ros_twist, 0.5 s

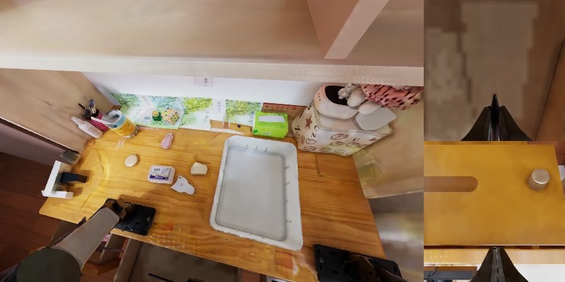R -257 -206 165, 72 0 -70, 0 100 0, 0. L -168 64 137, -1 6 -100, -100 0 1, 6. Camera 52 5 744, 46 17 -87, 19 -98 -9

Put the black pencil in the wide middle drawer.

right_twist: {linear: {x: 0.000, y: 0.000, z: 0.000}, angular: {x: 0.00, y: 0.00, z: 0.00}}
right_gripper: {position: 0.000}
left_twist: {linear: {x: 0.012, y: 0.021, z: -0.122}, angular: {x: 0.08, y: -0.06, z: -0.01}}
left_gripper: {position: 0.000}
